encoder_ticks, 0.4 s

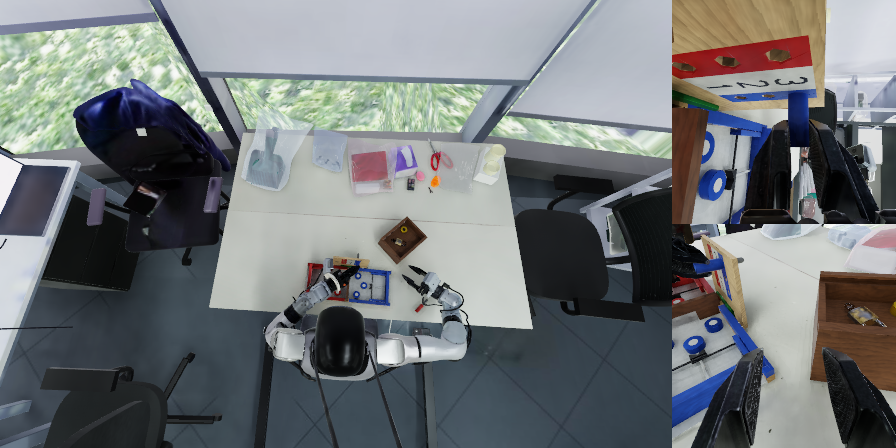R joints -15 -85 58 20 92 -46 63, 251 -242 93, 59 77 -23, 79 -61 -2, 38. L joints -14 25 -34 -28 -109 10 29, 255 -54 94, 60 -77 -22, 5 -24 97, 13. Camera 70 26 1122, 32 0 -95, 5 -100 1
1875,1076,2708,2280,3094,1524,2763,38,1884,2332,1664,1733,809,2166,2374,13

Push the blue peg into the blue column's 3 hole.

1875,1076,2708,2280,3094,1524,2763,39,1886,2328,1669,1734,812,2171,2377,32
